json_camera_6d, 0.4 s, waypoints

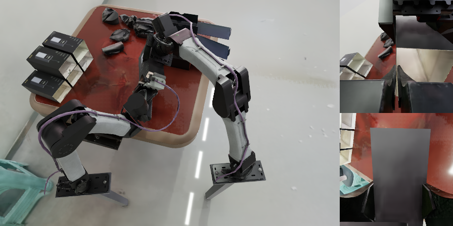R -77 -224 873, -43 -10 90, 88 19 44, 66. L -108 -148 830, 2 -93 38, 87 20 45, 2. Camera 861, -2 -48 -88
{"right": {"position": [-0.077, -0.224, 0.873], "rotation": [0.214, -0.977, -0.007, 0.876, 0.189, 0.445], "gripper": 0.066}, "left": {"position": [-0.108, -0.148, 0.830], "rotation": [0.493, -0.318, -0.810, 0.870, 0.205, 0.449], "gripper": 0.002}}

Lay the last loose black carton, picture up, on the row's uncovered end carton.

{"right": {"position": [-0.078, -0.224, 0.871], "rotation": [0.216, -0.976, 0.001, 0.876, 0.194, 0.442], "gripper": 0.087}, "left": {"position": [-0.108, -0.148, 0.830], "rotation": [0.493, -0.318, -0.810, 0.869, 0.207, 0.449], "gripper": 0.000}}
